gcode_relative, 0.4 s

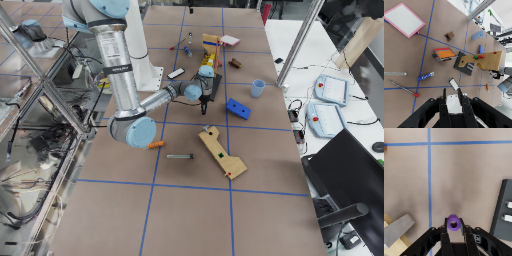R 444 -326 46, 1 0 -100, 1 100 0, 35. L 328 323 345, 9 -45 -89, 17 -87 46, 33. Camera 414 -1141 1008, -3 58 -82, 100 6 0

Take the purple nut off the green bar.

T1 G91 G1 X-0.1 Y-0.3 Z-15.0 A-0.1 B0.2 C-0.1 S0.2
T2 G91 G1 X0.0 Y0.0 Z0.0 A0.0 B0.0 C0.0 S32.8
